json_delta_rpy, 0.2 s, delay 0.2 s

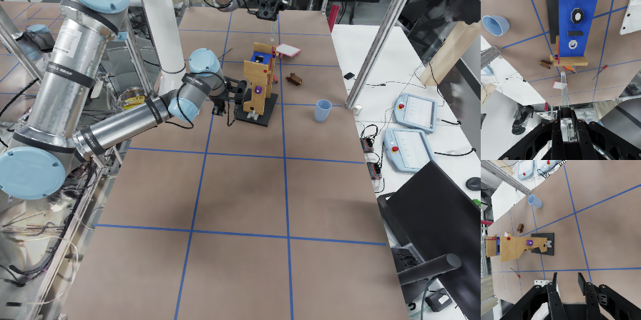R 315 -419 345, 10 44 -89, -20 -87 -45, 47. L 502 53 490, 18 69 -70, -97 26 0, 25. Camera 414 -1141 1008, -3 58 -82, 100 6 0

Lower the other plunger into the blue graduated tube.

{"left": {"position": {"x": -7.2, "y": -7.9, "z": -24.3}, "grip": 0.00}}
